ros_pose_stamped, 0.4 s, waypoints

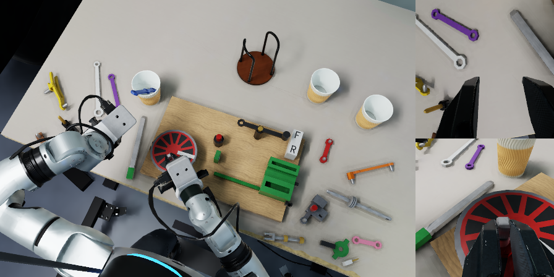R 250 134 87, 54 78 -32, 82 -57 0, 9. L 245 278 120, 54 20 -82, -29 -87 -40, 34. Camera 61 -52 944, 30 14 -94, 43 -90 0
right_pose: {position: {x: 0.2501, y: 0.1342, z: 0.0870}, orientation: {x: -0.719, y: -0.380, z: -0.515, w: 0.270}}
right_gripper: {position: 0.0090}
left_pose: {position: {x: 0.2446, y: 0.2780, z: 0.1200}, orientation: {x: -0.932, y: 0.202, z: -0.255, w: 0.161}}
left_gripper: {position: 0.0338}

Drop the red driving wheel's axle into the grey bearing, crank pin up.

right_pose: {position: {x: 0.2495, y: 0.1354, z: 0.0805}, orientation: {x: -0.705, y: -0.365, z: -0.539, w: 0.283}}
right_gripper: {position: 0.0000}
left_pose: {position: {x: 0.2448, y: 0.2778, z: 0.1201}, orientation: {x: -0.932, y: 0.202, z: -0.255, w: 0.161}}
left_gripper: {position: 0.0350}
